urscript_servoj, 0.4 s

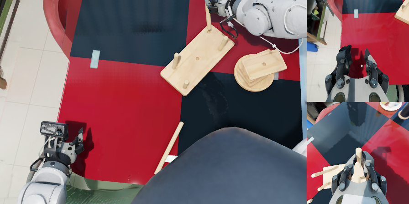R joints 51 -42 -94 -89 40 -4 -14, 556 -480 192, 81 3 -59, 4 -100 -1, 14. L joints 76 -50 -65 -108 50 -13 -37, 458 141 130, 60 -56 -57, -68 -73 0, 35. Camera 192 19 997, 22 -16 -96, -59 -81 0
servoj([0.8818, -0.7321, -1.6402, -1.5473, 0.7055, -0.0756, -0.2513]) # right
rq_move(225) # right
servoj([1.3187, -0.8776, -1.1406, -1.8866, 0.8808, -0.2265, -0.6498]) # left
rq_move(180) # left

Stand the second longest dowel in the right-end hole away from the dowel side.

servoj([0.8246, -0.6931, -1.6019, -1.4895, 0.6667, -0.1072, -0.2893]) # right
rq_move(255) # right
rq_move(179) # left
